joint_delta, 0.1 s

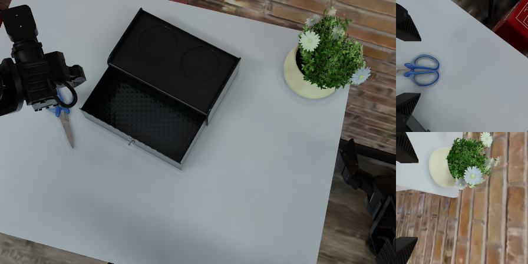R joints 4 -13 -9 -147 -33 81 -11, 478 -218 130, 81 15 -57, 17 -98 -2, 108. L joints -127 83 -139 -117 152 13 76, 404 430 87, 11 27 -96, 61 -78 -15, 82. Camera 157 37 1010, 26 8 -96, 30 -95 0

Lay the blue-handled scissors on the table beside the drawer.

L486507510496509509517526
